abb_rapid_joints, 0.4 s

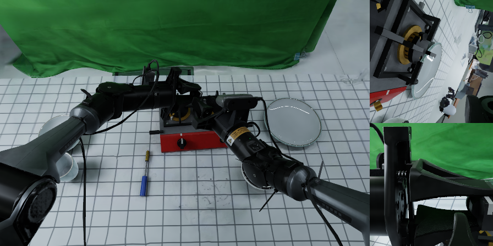R joints 34 104 -52 0 -40 21, 427 -25 183, 84 50 -23, 39 -83 -39, 38. L joints -17 117 -83 -85 43 3, 465 0 170, 38 -84 -39, 39 -23 89, 27. Camera 89 18 676, 49 1 -87, 1 -100 0
T_ROB_R: MoveAbsJ [33.8,103.7,-51.7,-0.2,-40.3,21.5], vmax, fine, tool0;
T_ROB_R: g_MoveTo 38.2;
T_ROB_L: MoveAbsJ [-16.6,116.9,-83.4,-84.6,42.7,3.2], vmax, fine, tool0;
T_ROB_L: g_MoveTo 27.1;

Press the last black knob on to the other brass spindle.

T_ROB_R: MoveAbsJ [33.6,107.8,-56.3,0.3,-39.2,21.1], vmax, fine, tool0;
T_ROB_R: g_MoveTo 37.7;
T_ROB_L: g_MoveTo 0.0;
